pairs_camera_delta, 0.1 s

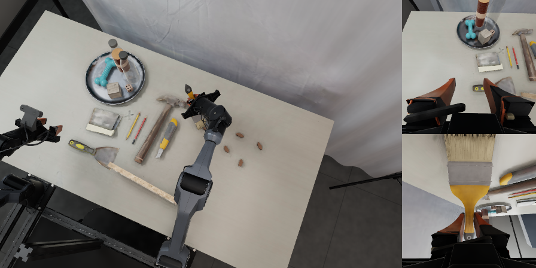R -30 -134 1221, -44 -37 82, -81 57 -18, 20. L -540 -33 1139, 24 -29 93, 92 38 -12, 60. Camera 1242, 0 -29 -96

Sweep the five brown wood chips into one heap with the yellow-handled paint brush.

R: position x=+24 y=+28 z=-12 rotation rx=+0.2 ry=-0.1 rz=+0.9 grip=-20 | L: position x=+0 y=+0 z=+0 grip=+1
